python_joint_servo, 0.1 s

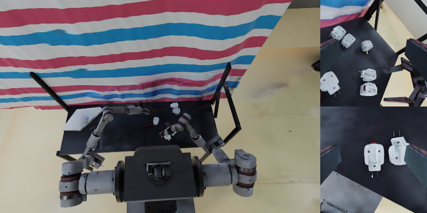R joints 133 -91 -125 -114 27 127 24, 354 -72 124, 30 16 -94, 47 -88 0, 77. L joints -108 -81 125 -124 -51 71 -19, 470 9 252, 19 -89 -41, -67 -42 61, 77. Camera -92 0 1314, 48 -3 -88, -6 -100 0
right.servo_j([2.321, -1.593, -2.176, -1.986, 0.463, 2.213, 0.425])
right.gripper.move(0.077)
left.servo_j([-1.886, -1.422, 2.187, -2.173, -0.898, 1.248, -0.337])
left.gripper.move(0.077)

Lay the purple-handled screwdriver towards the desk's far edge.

right.servo_j([2.316, -1.589, -2.181, -1.983, 0.460, 2.212, 0.427])
right.gripper.move(0.078)
left.servo_j([-1.897, -1.372, 2.367, -2.101, -0.692, 1.363, -0.118])
left.gripper.move(0.078)
